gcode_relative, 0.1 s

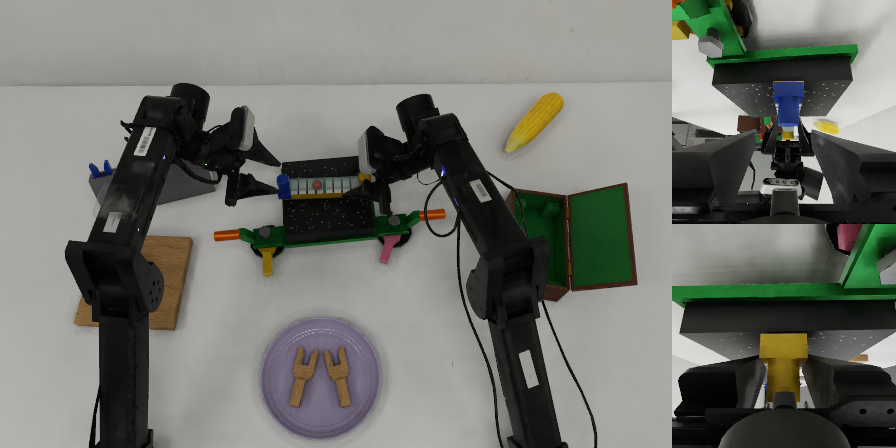R 488 -22 78, -2 79 -61, -100 -3 0, 32. L 479 109 127, 0 -79 -61, 100 1 -1, 53. Camera -18 -20 885, 47 2 -88, 1 -100 -2

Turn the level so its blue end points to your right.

T1 G91 G1 X-1.2 Y0.1 Z3.1 A0.1 B0.0 C-1.8 S0.0
T2 G91 G1 X0.0 Y0.0 Z0.0 A0.0 B0.0 C0.0 S53.6
